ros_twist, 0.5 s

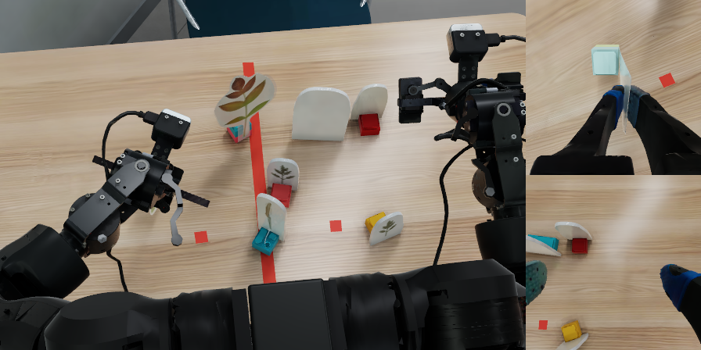R 393 -282 222, 67 -2 -74, -4 -100 -1, 92. L 332 138 135, 41 -2 -91, -42 -89 -17, 1. Camera -154 39 1120, 44 -5 -90, -11 -99 0

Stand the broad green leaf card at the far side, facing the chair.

right_twist: {linear: {x: 0.000, y: 0.000, z: 0.000}, angular: {x: 0.00, y: 0.00, z: 0.00}}
right_gripper: {position: 0.092}
left_twist: {linear: {x: 0.011, y: 0.046, z: 0.003}, angular: {x: -0.01, y: -0.12, z: 0.68}}
left_gripper: {position: 0.000}
